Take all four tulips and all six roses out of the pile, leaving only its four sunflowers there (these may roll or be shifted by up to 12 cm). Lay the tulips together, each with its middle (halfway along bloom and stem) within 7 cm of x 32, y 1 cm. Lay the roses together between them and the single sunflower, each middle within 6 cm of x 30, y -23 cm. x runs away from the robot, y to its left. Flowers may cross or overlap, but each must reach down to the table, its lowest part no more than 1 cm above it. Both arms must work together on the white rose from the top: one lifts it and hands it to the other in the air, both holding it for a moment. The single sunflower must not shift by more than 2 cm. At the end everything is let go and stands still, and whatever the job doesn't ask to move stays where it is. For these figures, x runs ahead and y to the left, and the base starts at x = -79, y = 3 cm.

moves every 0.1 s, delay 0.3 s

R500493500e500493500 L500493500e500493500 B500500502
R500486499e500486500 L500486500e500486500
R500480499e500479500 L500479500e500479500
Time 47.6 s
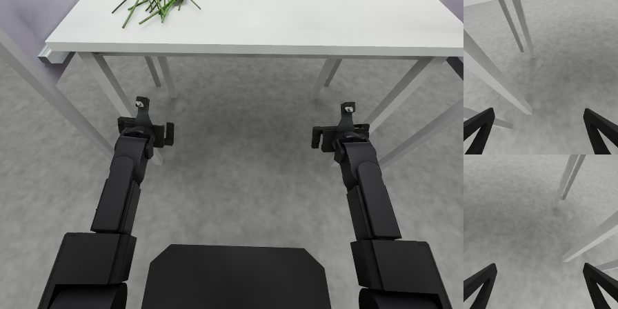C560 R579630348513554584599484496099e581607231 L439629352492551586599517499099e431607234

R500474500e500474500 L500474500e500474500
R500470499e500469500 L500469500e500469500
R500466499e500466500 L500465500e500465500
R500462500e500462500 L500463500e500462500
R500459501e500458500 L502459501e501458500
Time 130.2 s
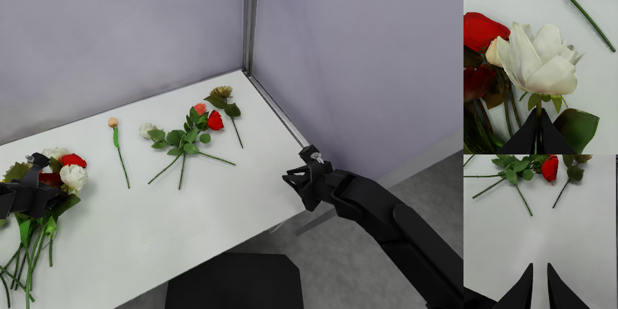C560 R537622301446564555572500570016e613592214 L389639294514592538595498469005e380566204

hold
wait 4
L504499504501499500496
L508499508500498500496
L520499519500496500496
L530498531501493499496
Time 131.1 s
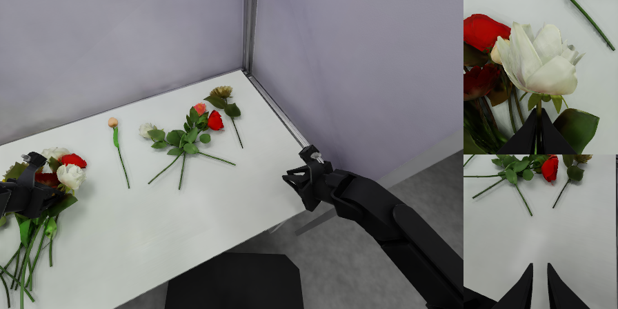C560 R537622301446564555572500570016e613592214 L388637294513592538595500469005e380566205

L547496545503492497496
L554497550502490498496
L560495557502489497496
L563494560502489497496
L562494561502488497496
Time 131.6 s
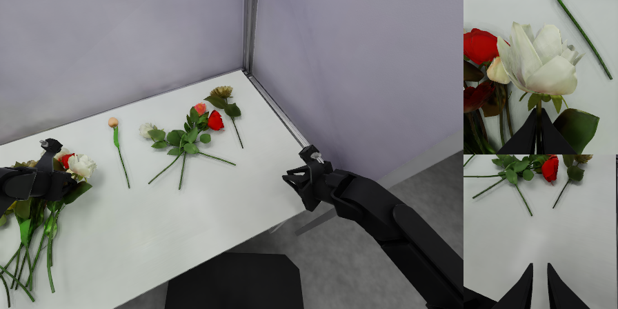C560 R537622301446564555572500570016e613592214 L398637306503593536599502486005e387577214

L562495560501488497496
L560497558500488498496
L559499557499488497496
L559500556499488497496
L557499555498488498496e550498567
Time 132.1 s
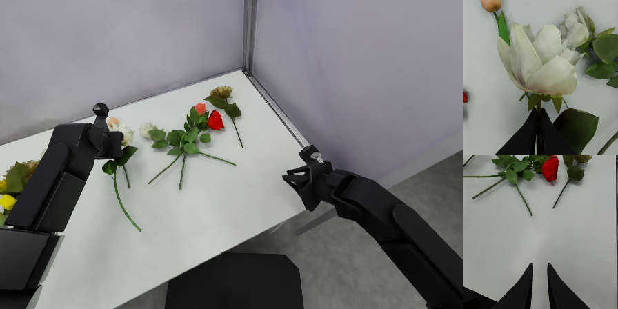C560 R537622301446564555572500570016e613592214 L424634332495593536599501511005e408594239

L552504548496490498496e544491560
L543507543496493500496
L534514531495495499496
L529518522494497499496
L518519513494498499496
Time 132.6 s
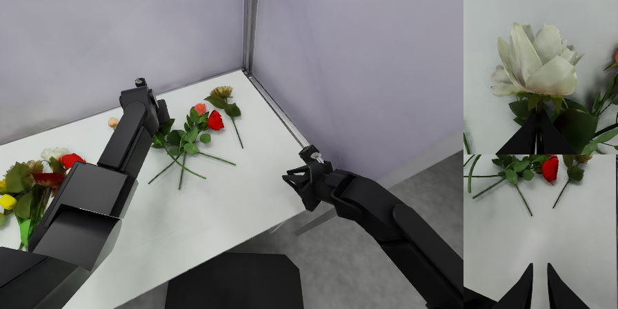C560 R537622301446564555572500570016e613592214 L447636354490595531594499533005e430596264

L514518509495500498496
L511513506497501498496
L510508505
L511501507
L513497508
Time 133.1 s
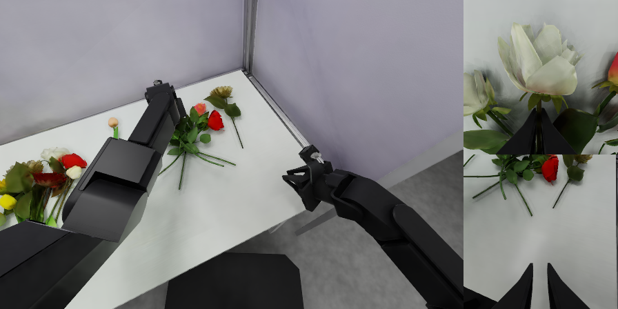C560 R537622301446564555572500570016e613592214 L453646358490597522593501536005e439593274

L513494508
L513493508
L512493508
L512493507
L512493508
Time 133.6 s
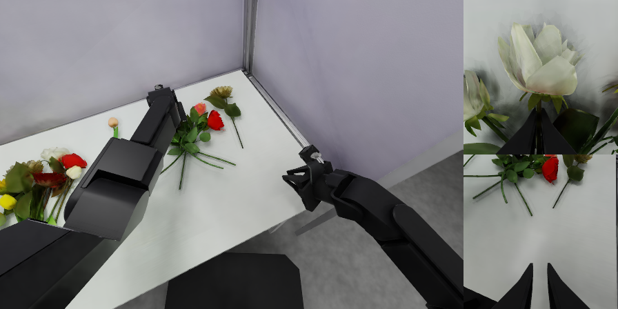C560 R537622301446564555572500570016e613592214 L452648358490597522593501537005e440593274

L510494506
L504497503
hold
hold
hold
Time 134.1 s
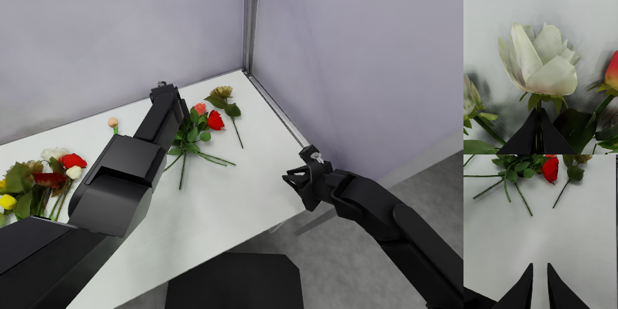C560 R537622301446564555572500570016e613592214 L455647360492597523593500536005e441592275

hold
L501499500500500500514
L501499500500500500509
L501499500500500500506
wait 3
L500497500
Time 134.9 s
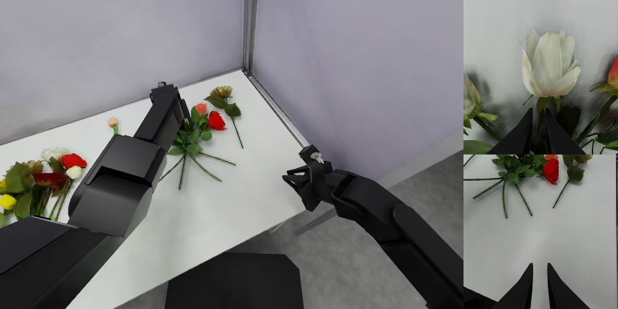C560 R537622301446564555572500570016e613592214 L455647360492597523593500536014e441592275

L500494500
L500487500
L499483500
L492477495503500502500
L485477488503500503500
L472483473503500503506
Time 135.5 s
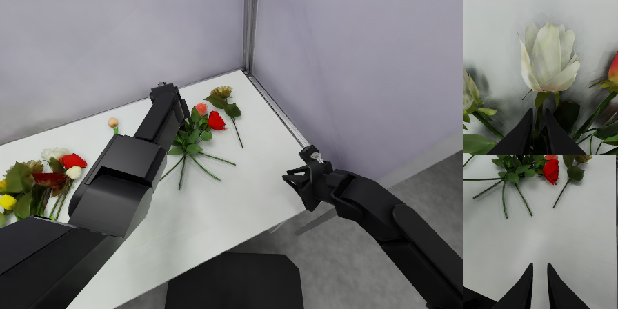C560 R537622301446564555572500570016e613592214 L457645359493598521593499537014e440593274

L461493458501498504506
L451498446502497505500
L450496442504498504500
L446495438504498504500e449504435
L446496437504497503500e449496434
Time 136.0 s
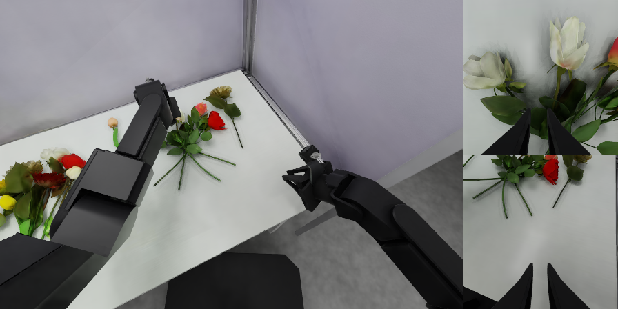C560 R537622301446564555572500570016e613592214 L448637347492597524593499537018e430596262

L446494438504498505500
L450495436503498504500
L451495436503498503500
L449494436503498504500
L448493436503498505500e468468430
